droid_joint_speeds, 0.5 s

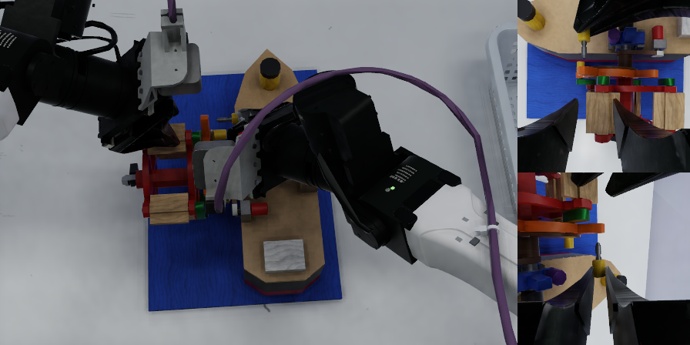R joints 42 92 60 2 -16 -66, 344 21 164, 44 76 -48, 68 7 73, 12. L joints -17 96 83 -51 45 58, 332 102 180, 9 -77 -64, -99 -10 -3, 35. Camera 4 4 860, 37 0 -93, 2 -100 1

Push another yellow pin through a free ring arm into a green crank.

[0.00, 0.00, 0.00, 0.00, 0.00, 0.00, 1.00, 0.00, 0.01, -0.07, 0.09, 0.00, 0.01, 0.59]
